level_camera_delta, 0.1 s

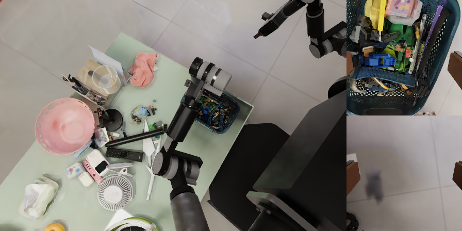R 413 988 688, -22 96 17, 67 2 74, 74. L 108 945 361, 14 99 9, 40 -14 91, 74. Camera 1146, 0 96 27, 100 0 0

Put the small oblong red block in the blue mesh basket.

done
